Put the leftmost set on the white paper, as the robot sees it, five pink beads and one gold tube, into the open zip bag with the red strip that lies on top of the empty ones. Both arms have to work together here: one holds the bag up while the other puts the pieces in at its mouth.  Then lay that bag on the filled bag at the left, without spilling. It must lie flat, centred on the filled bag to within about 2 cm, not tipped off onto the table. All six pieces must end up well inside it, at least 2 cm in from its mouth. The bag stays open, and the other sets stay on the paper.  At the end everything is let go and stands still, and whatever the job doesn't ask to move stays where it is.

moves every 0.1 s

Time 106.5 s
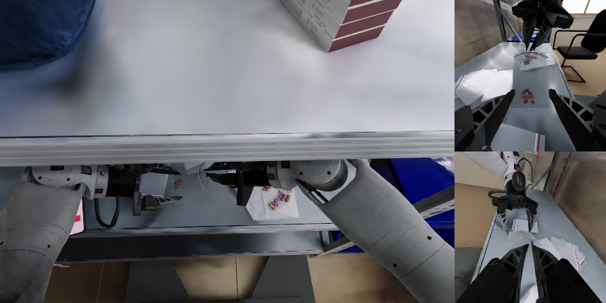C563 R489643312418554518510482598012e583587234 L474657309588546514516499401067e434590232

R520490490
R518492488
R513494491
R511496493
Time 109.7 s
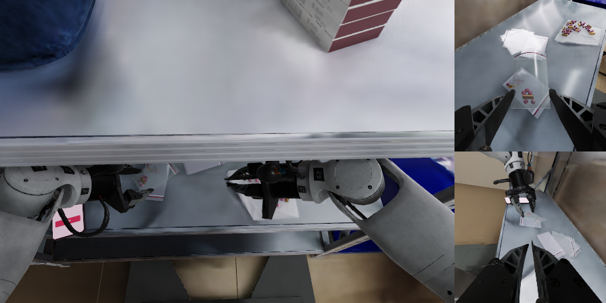C563 R501638304418554518510482598012e594581226 L451658312550578538561499421067e420586210

L498500496e497498495
L500501497
hold
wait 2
L501504500498500502490
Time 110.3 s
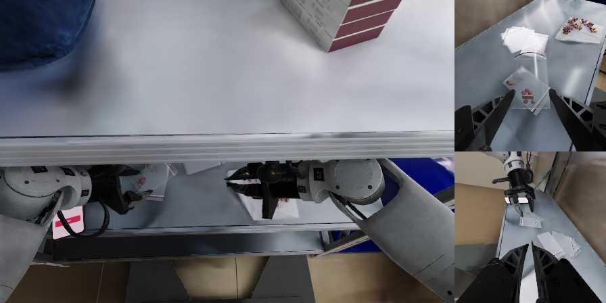C563 R501638304418554518510482598012e594581226 L451658311548579537562500421067e420586210

L501508500496500505490
L502509502496500506490
L502509503496500507490
L501508502496500505490
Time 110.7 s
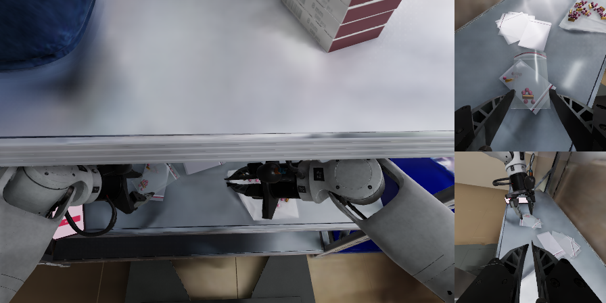C563 R501638304418554518510482598012e594581226 L451662311541585532562500421067e420586212

L502506502497500503490
L501504501
L502501501
L501500501500500500517
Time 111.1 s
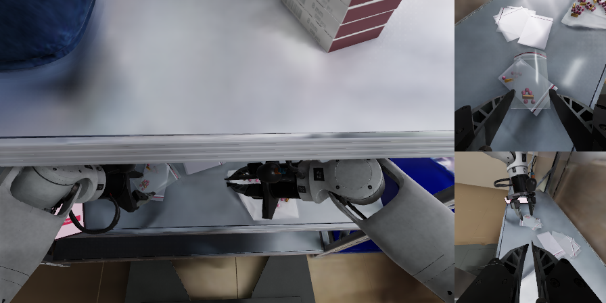C563 R501638304418554518510482598012e594581226 L451664311539587531562500421068e420586214

L501500501500500500517
L501500500500500500512
hold
hold
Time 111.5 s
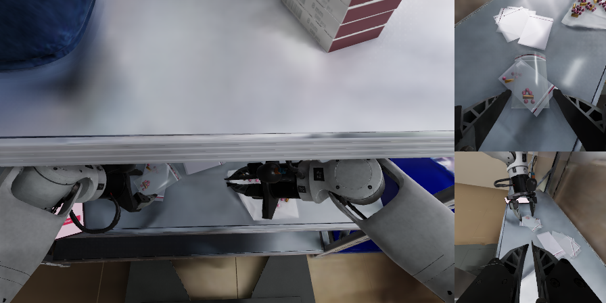C563 R501638304418554518510482598012e594581226 L452663311539587531562500421082e420586214

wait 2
L498496499
L497493497
L494488496
L492486496
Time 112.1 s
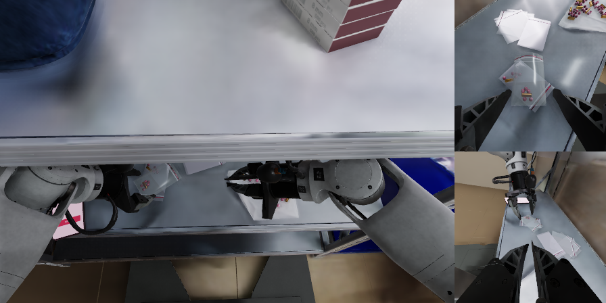C563 R501638304418554518510482598012e594581226 L451660310539587530562499421082e419585213

L492482497
L493480497
L494481497
L495484497
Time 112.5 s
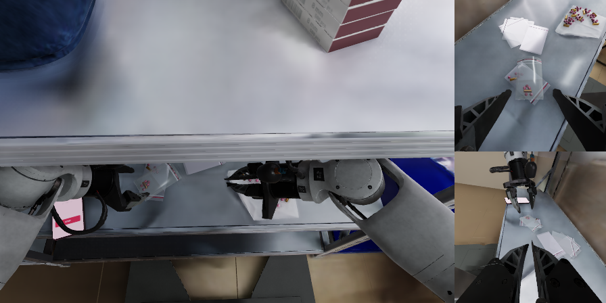C563 R501638304418554518510482598012e594581226 L449653308539587530562500421082e416584211

L496491499
L497496500
hold
hold
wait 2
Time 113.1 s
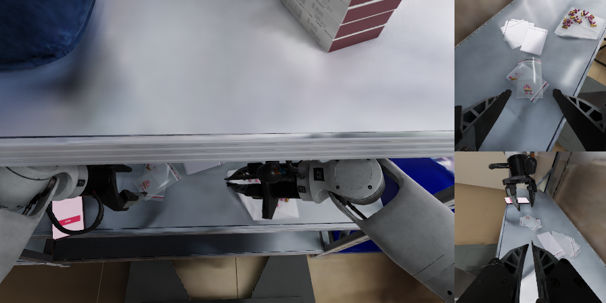C563 R501638304418554518510482598012e594581226 L448652308539587530562500421082e415583210

hold
hold
hold
hold
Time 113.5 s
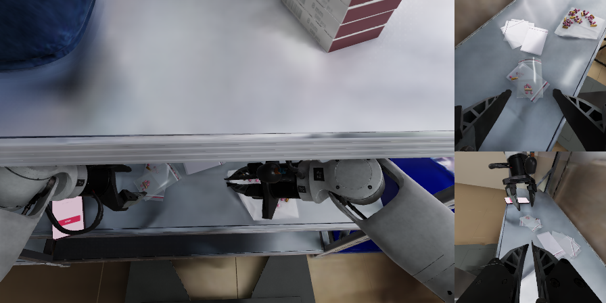C563 R501638304418554518510482598012e594581226 L448652308539587531562500421082e415583210

hold
hold
hold
hold
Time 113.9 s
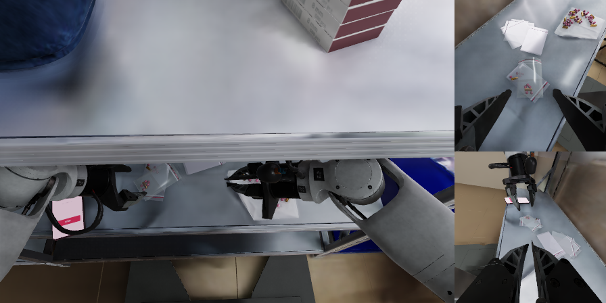C563 R501638304418554518510482598012e594581226 L448652308539587531562500421082e415583210

hold
hold
hold
hold
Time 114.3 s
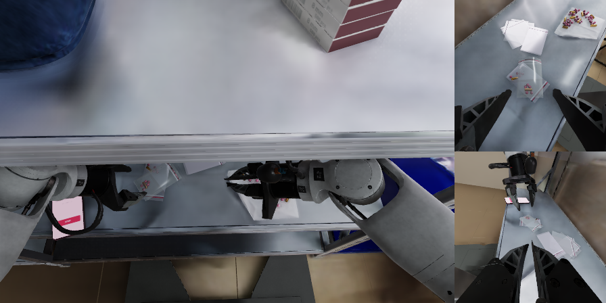C563 R501638304418554518510482598012e594581226 L448652308539587531562500421082e415583210

done
